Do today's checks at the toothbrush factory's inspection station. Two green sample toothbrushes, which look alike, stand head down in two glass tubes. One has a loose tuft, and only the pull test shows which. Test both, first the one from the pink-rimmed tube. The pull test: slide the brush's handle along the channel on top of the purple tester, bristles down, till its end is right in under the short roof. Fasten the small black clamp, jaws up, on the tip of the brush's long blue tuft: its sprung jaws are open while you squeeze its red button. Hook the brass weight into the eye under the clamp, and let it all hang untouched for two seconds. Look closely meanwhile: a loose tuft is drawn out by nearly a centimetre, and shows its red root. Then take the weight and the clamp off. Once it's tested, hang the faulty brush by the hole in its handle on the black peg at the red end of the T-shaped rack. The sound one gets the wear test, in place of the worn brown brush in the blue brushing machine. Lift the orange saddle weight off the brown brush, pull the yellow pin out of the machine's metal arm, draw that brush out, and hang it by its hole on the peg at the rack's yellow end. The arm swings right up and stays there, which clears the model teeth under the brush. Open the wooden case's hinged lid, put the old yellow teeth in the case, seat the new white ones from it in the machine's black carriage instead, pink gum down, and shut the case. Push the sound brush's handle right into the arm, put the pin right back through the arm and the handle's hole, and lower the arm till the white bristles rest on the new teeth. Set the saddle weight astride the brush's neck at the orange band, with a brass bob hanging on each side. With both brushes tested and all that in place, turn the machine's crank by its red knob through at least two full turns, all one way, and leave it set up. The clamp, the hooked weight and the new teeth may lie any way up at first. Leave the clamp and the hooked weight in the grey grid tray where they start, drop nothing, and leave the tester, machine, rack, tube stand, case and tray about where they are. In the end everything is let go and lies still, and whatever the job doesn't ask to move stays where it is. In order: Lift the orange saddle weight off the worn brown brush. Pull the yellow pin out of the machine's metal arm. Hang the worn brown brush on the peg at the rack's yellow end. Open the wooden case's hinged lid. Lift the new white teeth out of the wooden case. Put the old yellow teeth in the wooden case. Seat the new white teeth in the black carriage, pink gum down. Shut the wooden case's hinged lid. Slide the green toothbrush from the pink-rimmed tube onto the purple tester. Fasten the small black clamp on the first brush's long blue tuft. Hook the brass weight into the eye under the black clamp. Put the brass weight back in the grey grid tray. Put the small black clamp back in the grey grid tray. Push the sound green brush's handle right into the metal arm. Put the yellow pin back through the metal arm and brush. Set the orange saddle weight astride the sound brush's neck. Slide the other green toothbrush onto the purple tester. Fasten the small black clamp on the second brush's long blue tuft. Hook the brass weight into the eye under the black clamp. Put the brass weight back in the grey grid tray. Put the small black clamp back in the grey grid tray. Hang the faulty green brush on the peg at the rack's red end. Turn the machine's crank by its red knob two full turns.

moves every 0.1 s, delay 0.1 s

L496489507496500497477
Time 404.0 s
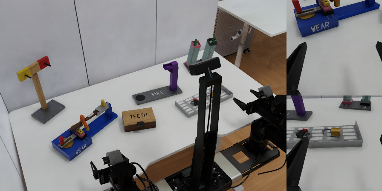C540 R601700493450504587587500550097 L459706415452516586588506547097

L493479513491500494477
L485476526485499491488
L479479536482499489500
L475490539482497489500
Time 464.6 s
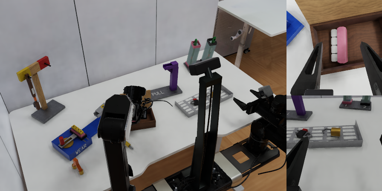C540 R601700493450504587587500550097 L482712477496571571600503503054

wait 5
L499511504500500501488
L499519507500500501488
L499521504499500501493
L499521504
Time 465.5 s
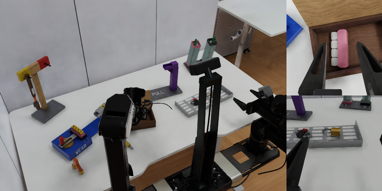C540 R601700493450504587587500550097 L482714479496569572600504503042

L499517506
L499515506
L500512504
L500510504
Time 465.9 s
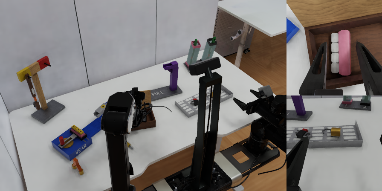C540 R601700493450504587587500550097 L482720481495569572600504503042

L500508505
L500508505
L500508506
L500507507
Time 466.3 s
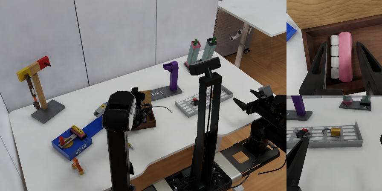C540 R601700493450504587587500550097 L482722483495570572600504503042

L499505505
L500502503
L500500502500500500475
L500500502500500500475
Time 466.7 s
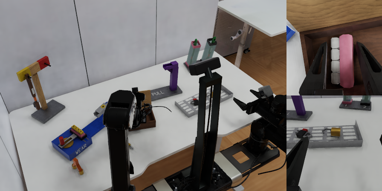C540 R601700493450504587587500550097 L482724484495570571600504503036

L500500502500500500487
L500500501500500500487
L501500501500500500487
hold
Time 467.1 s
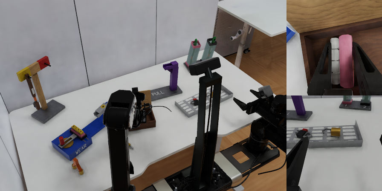C540 R601700493450504587587500550097 L482723484495570571600504503030

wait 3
L501486500
L501472499
L501460500
L501454502504500500490
L501469502504500500490
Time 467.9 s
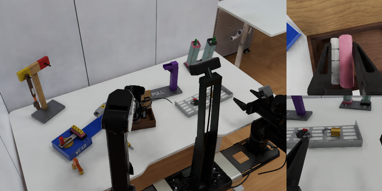C540 R601700493450504587587500550097 L482713484495572570600505503030

L501485501503500500490
L501497499
hold
hold
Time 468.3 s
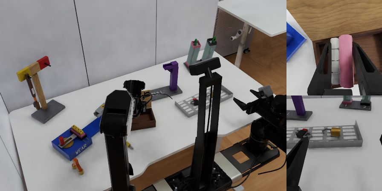C540 R601700493450504587587500550097 L482710484495570571600505503030

hold
R497494505495500497491 L504500498496497496490
R494488510489500494491 L508500497493494493490
R489484519484500492495 L512495498491493490490
R486484525483500491500 L514495497490492489490
R483489530483500490500 L514495498490493489490
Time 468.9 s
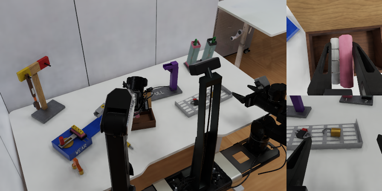C540 R598694500451523584587500550089 L485709482497579562599492515030

R482493533485500491500 L513496498491494490490
R484497527488499493500 L510497499493495493490
R482491523498496493500 L511497499492494492490
R478484521506492493500 L513496498490493490490
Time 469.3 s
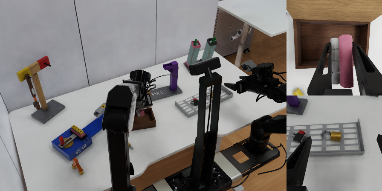C540 R592692509454539579586499551089 L489707481502585553596483524030

R480486514506492495500 L509497499493495493490
R483489507508492496500 L510498499492495492490
R481488503513489496500 L513497496489492489490
R479490498515488496500 L513496498489491489490
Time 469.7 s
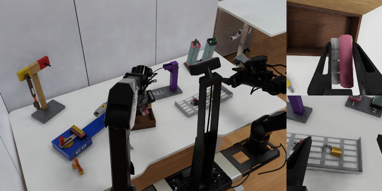C540 R584684515446530578578483560089 L494705479510591541589473538030

R480497493514488495500 L512496499489491489490
R479500488514488495500 L513497498488491488490
R480501487514488495500 L513497498488491488490
R479502485514487495500 L513497497488491488490
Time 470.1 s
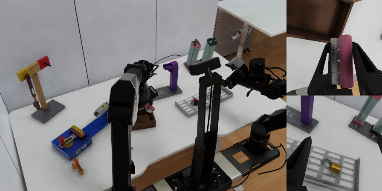C540 R576683511435518574566465567089 L500703477522594528578466553030

R480501486514488495500 L512497498489491489490
R480502486514487495500 L512497498489490489490
R480502486514487495500 L513497498488490488490
R480502486514488495500 L512497498488491488490
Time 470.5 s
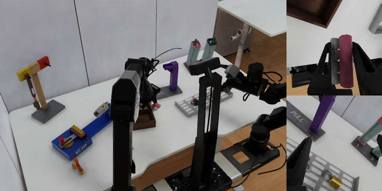C540 R568682506425508565552446566089 L506701475535592517563464569030

R480502486514488495500 L512497498488491488490
R480502486514488495500 L512497497488490488490
R480503486514488495500 L512496497489490488490
R480502486514488495500 L512496497489491489490
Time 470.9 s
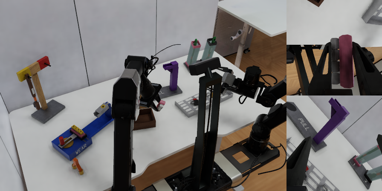C540 R562681501416501555539431561089 L511699473547588508549466580030

R481503487513488494500 L512495497489491488490
R481502487514488494500 L513496498488491488490
R481501487514488495500 L512497497488490488490
R480502486514488495500 L512496497489490488490
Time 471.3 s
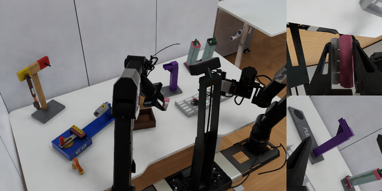C540 R553681495407497538522415548089 L517696471563578501530475592030

R480501486514489496500 L511494495489491488490
R481502484514488496500 L511493495490492490490
R481503482515488495500 L510494495492493491490
R481504481515489495500 L506496497496497494490
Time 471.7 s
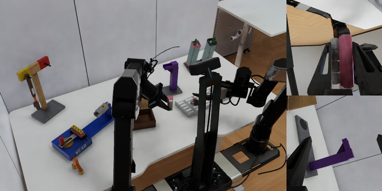C540 R546682489403497522509405530089 L522695470574567498515486598030

R481505479514488496500 L502498498
R481507477514487495500
R482508477514488495500
R488505485508493497500
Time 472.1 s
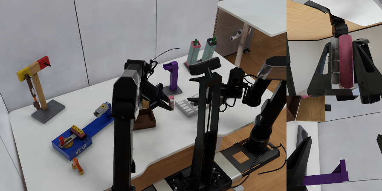C540 R539684481400501506500400510089 L522695469575566498515487598030

R490506487506494497500
R490505486508493497500
R490506486507493497500
R492504489506494498500
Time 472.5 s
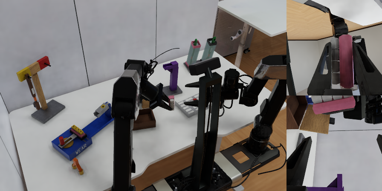C540 R536686477400504499496400501089 L523695469575566498515487598030

R493504490505495499500
R494503492504496499500
R495503492504497499500
R495502493504497499500
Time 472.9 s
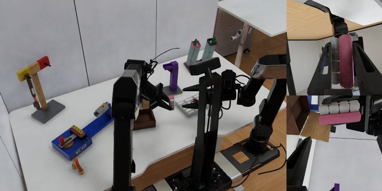C540 R533688473400506493495400493089 L523694469575566498515487598030

R495503493504497498500
R495502494503497498500
R497501496
R499500498
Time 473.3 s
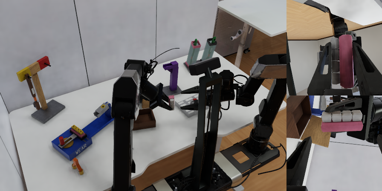C540 R532688471401508491493401489089 L523694469575566498515486598030

hold
hold
R491501499
R484502499
R482504500
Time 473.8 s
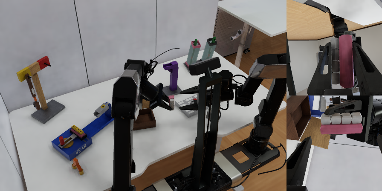C540 R529689471401509490492401489089 L523694469575566498515487598030

R486502500
R489501500
R491500499
R491500499
